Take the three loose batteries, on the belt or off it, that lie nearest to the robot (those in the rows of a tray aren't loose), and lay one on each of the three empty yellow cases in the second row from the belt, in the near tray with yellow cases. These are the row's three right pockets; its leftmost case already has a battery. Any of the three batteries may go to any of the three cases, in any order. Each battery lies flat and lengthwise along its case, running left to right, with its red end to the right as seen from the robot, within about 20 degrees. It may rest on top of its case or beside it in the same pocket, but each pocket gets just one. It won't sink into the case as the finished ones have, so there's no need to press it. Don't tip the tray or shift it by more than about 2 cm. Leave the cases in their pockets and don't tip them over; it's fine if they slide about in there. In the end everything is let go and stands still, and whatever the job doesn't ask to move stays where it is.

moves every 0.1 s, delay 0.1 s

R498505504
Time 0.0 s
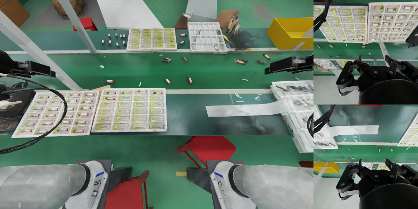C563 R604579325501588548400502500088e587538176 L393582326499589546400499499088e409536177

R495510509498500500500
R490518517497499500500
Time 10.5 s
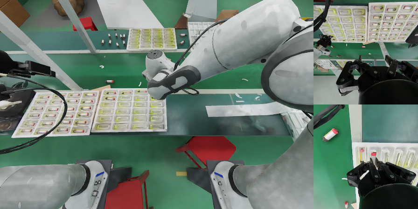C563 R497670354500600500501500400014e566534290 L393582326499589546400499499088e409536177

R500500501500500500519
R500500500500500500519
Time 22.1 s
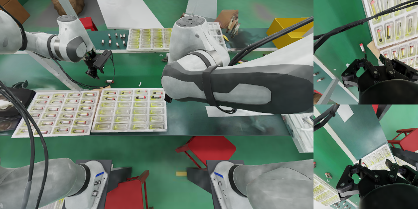C563 R521625328500600500444500417088e582510238 L403650385492600502471500404051e402523282

R505498497 L504526520499488496495
L504525518499489496500
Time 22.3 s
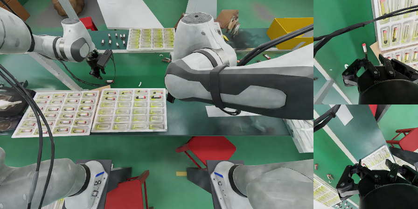C563 R523624328500600500443500418088e583510236 L403656388495600501480500402047e401527287

L503517513499492497500
L501513509500494498500
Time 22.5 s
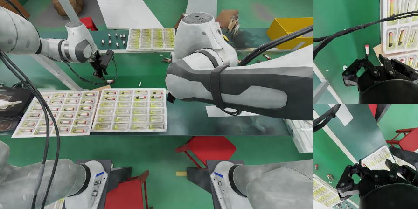C563 R523624327500600500443500418088e583510236 L403660391498600500488499401046e400530292

L502511507500495499500
L503513507500496499500
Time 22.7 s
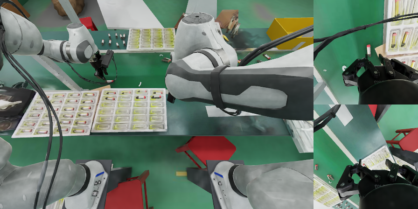C563 R522624327500600500443500418088e583510236 L404662392498600500490500400046e400532293

L502513507500496499500
L501509505500496499500
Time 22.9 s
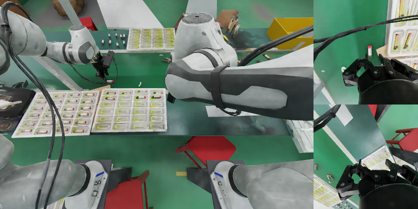C563 R522624327500600500443500418088e583510236 L404665393499600499493499400046e400534295

L501505503
L502505503
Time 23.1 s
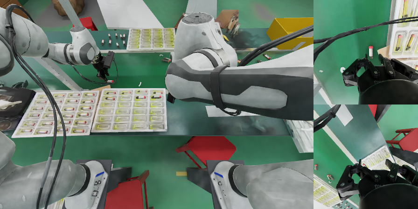C563 R522624327500600500443500418088e583510236 L404666394499600499495499400046e400535296

L502507503
L500508503
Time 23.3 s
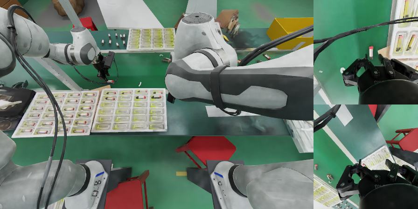C563 R522624327500600500443500418088e583510236 L404667394500600499495499400046e400535297

L500507503
L500503502
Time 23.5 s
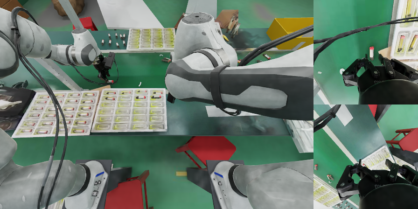C563 R522624327500600500443500418088e583510236 L404669394500600499495499400046e400536297

hold
hold
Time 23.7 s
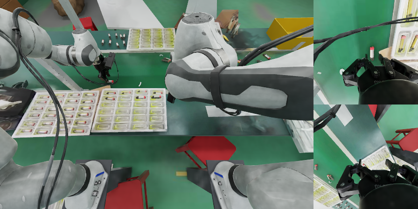C563 R522624327500600500443500418088e583510236 L404669395500600499495499400046e400536298

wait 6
L500506500500499500500
L499511499501498499500
L499515500501498499492
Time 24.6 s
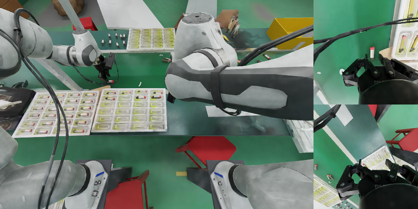C563 R522624327500600500443500418088e583510236 L404671395500600500496500400046e400537298

L499514499500498500492
L501511500500499500494
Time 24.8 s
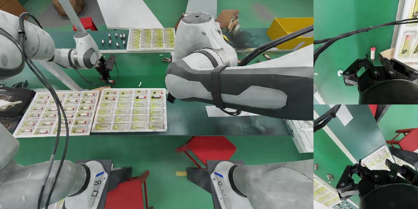C563 R522624327500600500443500418088e583510236 L404675394500600500498500400037e400539300

L501509501
L500506500
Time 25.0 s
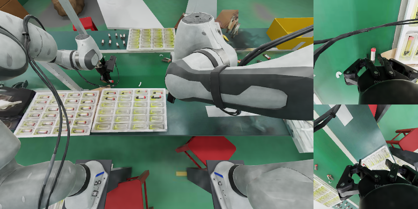C563 R522624327500600500443500418088e583510236 L404676395500600500498500400037e400540300

L499503499
L500500500500500500463
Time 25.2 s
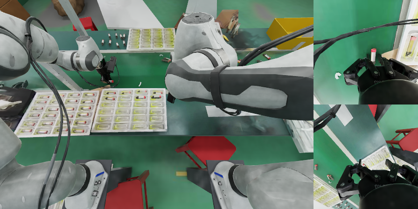C563 R522624327500600500443500418088e583510236 L404677395500600500498500400037e400540301

L500499500500500500463
L500500500500500500466
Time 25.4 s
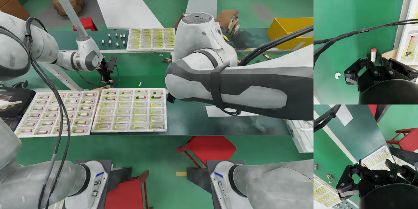C563 R522624327500600500443500418088e583510236 L404677395500600500498500400024e400540301

L500500500499500500476
L500494499499500500486
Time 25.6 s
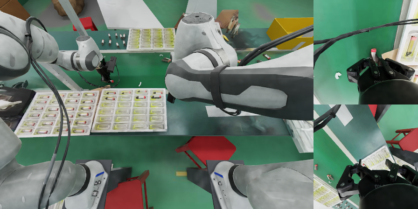C563 R522624327500600500443500418088e583510236 L404677395500600500498500400014e400540301

L500487499500500500486
L502475497500500500486
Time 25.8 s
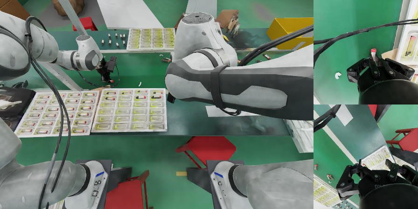C563 R522624327500600500443500418088e583510236 L404675395500600500498500400014e400539300

L505468494
L512470487
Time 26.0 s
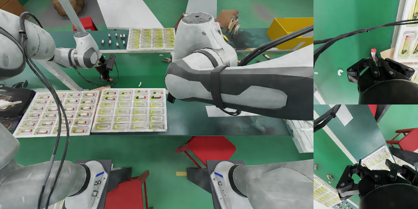C563 R522624327500600500443500418088e583510236 L405668394499600500498500400014e401536297

L517478480
L522489474
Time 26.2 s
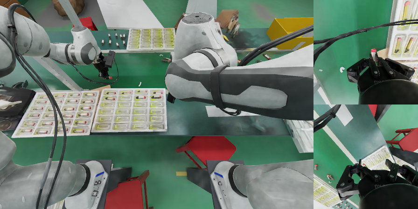C563 R522624327500600500443500418088e583510236 L409663389499600499498499400014e403531292

L522493475
L523497475501499499490
